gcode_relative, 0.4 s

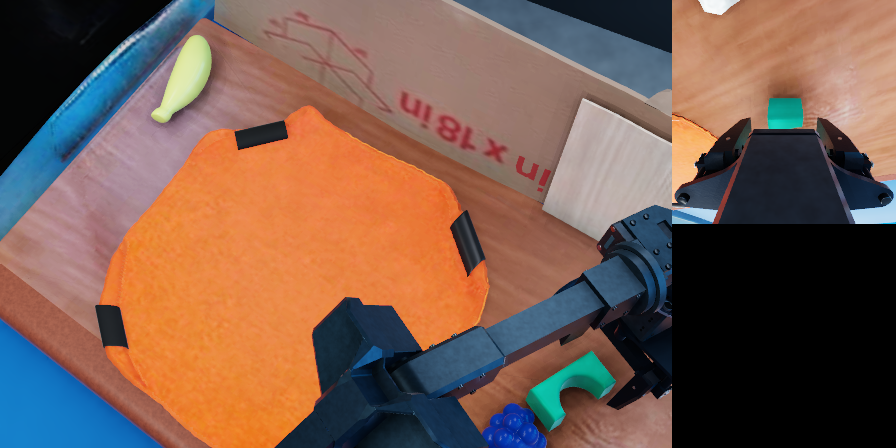R 382 -151 40, -34 13 -93, -35 -94 0, 56. Camera 20 -167 843, 37 28 -89, 60 -80 0

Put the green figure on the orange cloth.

G91 G1 X-0.8 Y1.1 Z-16.7 A0.0 B0.3 C0.2 S51.7
